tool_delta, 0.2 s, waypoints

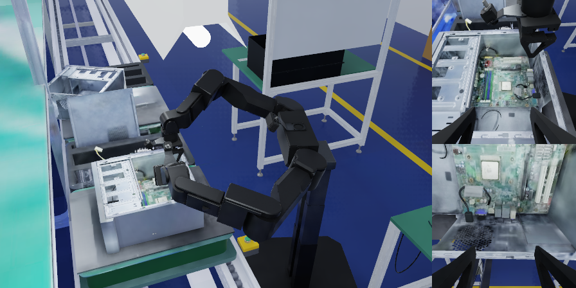R -171 973 1327, 4 100 1, -35 0 94, 64. L -172 891 1124, -29 56 77, 95 5 32, 59. Base. Camera 1177, 0 56 83, 100 0 0

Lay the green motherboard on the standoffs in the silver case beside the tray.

done
